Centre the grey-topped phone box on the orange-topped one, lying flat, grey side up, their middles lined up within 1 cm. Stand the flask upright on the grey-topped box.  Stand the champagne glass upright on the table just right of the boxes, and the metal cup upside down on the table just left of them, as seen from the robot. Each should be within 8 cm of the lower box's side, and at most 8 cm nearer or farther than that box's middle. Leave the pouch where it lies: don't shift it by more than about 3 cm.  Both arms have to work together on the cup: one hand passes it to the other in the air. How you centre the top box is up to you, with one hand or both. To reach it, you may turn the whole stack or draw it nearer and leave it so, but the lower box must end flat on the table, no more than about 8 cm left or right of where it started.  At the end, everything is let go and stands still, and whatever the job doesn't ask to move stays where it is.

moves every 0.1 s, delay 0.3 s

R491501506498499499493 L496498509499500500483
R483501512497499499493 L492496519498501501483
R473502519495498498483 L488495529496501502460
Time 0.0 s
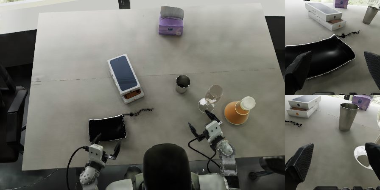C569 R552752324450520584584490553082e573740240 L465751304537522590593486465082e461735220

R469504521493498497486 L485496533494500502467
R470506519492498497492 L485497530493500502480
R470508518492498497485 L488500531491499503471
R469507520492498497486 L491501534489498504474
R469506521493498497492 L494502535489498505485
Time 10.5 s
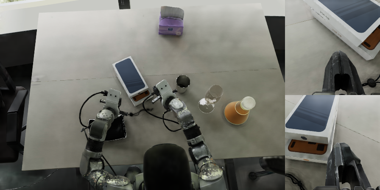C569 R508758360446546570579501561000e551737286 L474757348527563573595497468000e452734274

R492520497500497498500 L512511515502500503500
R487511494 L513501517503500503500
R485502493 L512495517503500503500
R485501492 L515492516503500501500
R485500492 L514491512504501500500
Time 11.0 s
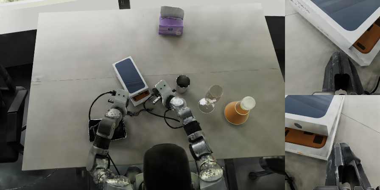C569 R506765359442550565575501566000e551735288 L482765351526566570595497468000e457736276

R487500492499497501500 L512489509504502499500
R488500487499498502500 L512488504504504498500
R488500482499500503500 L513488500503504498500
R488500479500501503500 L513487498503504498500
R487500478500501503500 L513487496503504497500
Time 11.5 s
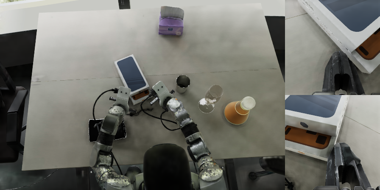C569 R506765359446550568578497563000e550737286 L481766353520567571596501471000e459736278

R487498479500501502500 L514487496503504496500
R487498478500501502500 L515487496502505496500
R486498483 L514487500502505497500
R485498488500497502500 L515487503503505496500
R485498492499495502500 L514487505504504496500
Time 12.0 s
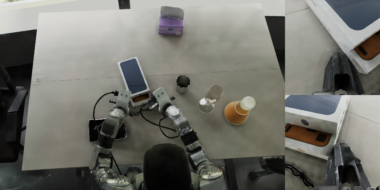C569 R507766353452548574583498555000e550741280 L481766349520568570596502471000e458737277

R485498492499495502500 L515487505504504496500
R497498496499495502500 L503487501504504496500
R508498500499495502500 L491487497504504496500
R506498501500496503500 L494487499504504497500
R509494504 L489485502503501500500
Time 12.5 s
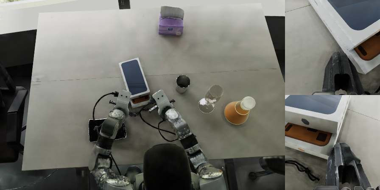C569 R507766352453548574583497555000e550742278 L481766348521568570595501470000e457737276

R512491505 L490481502503500500500
R508486508501501501500 L486477505506499499500
R501481512502503502500 L488475509509498498500
R497479514503504502500 L488475512511498497500
R496481513503504502500 L489474514511498497500
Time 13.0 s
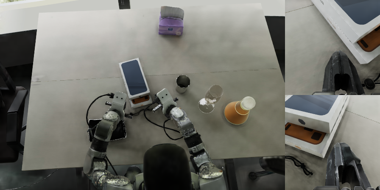C569 R511763353449546572582500558000e552742279 L477763346525567570594499467000e453736273

R499490508 L491479511509499499500
R501497504 L494485508506499500500
L496489506504499501500
L497490506503499501500
L497490506503499501500
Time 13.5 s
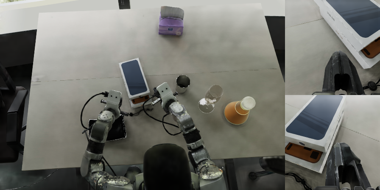C569 R509756357450542576584500555000e551740283 L474757348527559576595498469000e452735272

L497490505
L497490505503500501500
L498490505503500501500
L498490505503500501500
L498491505503500501500
L497491505503499501500
L497491506503499501500
L497491505503499501500
L498491505
R495504507500497500500 L504493512504496501500
R491508514500495500500 L511495518504493501500
R486509512500495500500 L516495520504494501500
R483508505500496500500 L513494518503495502500
R482504498 L511493514502497503500
R483501496 L512492511502498502500
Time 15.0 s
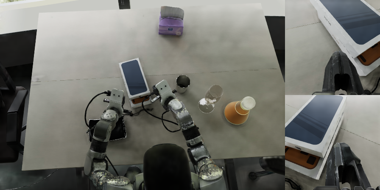C569 R507757361448542574582500557000e550738285 L478757351525557578596496472000e455737273

R487500495 L510492508
R488499495 L509491506503502500500
R490499488500497501500 L511491499503503500500
R492499482499497501500 L513491492503503499500
R493498477500496501500 L514490487503503499500
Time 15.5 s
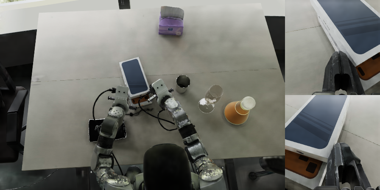C569 R505759362450543575583499556000e548738285 L480758354517558580598500479000e459738276

R494498476500496501500 L515489486503503498500
R494497476500496501500 L516488486503503498500
R494496477500496501500 L516487486503503498500
R493497483500496501500 L513488492503503498500
R491497490500496502500 L511488499504504498500
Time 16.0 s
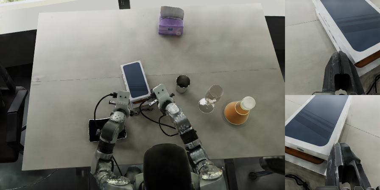C569 R506759355450543575583499556000e549741281 L481759348516558580598502479000e459740273

R490497494500496502500 L511488503504504497500
R490497495500497502500 L511489503503504497500
R498497497500497502500 L504489501503504497500
R504498499500496502500 L497489499503503497500
R505498500500497502500 L494489500504502498500
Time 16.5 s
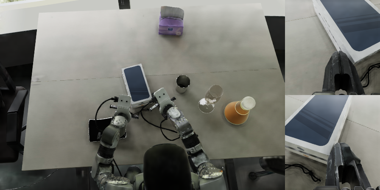C569 R507759352450544575583498556000e551742279 L482758345516558580598502479000e459741270

R508498502 L489489501504500500500
R510498502 L489490502503500500500
R510498502 L490490502
R508498502 L492490502
R507496501 L492487502
